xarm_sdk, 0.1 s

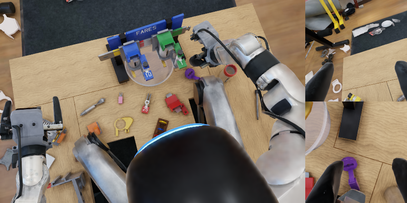R 335 -221 262, 39 9 -92, 14 -99 -4, 59. L 327 242 423, 95 -12 -28, -22 -90 -38, 83. Camera 118 34 942, 21 -9 -97, -38 -92 0
right.set_servo_cartesian([334.9, -221.0, 262.4, -177.5, -23.5, 7.3])
right.set_gripper_position(591)
left.set_servo_cartesian([326.8, 242.5, 423.2, -126.9, -62.0, -63.4])
left.set_gripper_position(832)

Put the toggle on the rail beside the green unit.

right.set_servo_cartesian([324.1, -215.8, 248.0, -175.3, -21.9, 7.6])
right.set_gripper_position(582)
left.set_servo_cartesian([331.8, 248.3, 435.0, -122.7, -61.3, -66.6])
left.set_gripper_position(846)
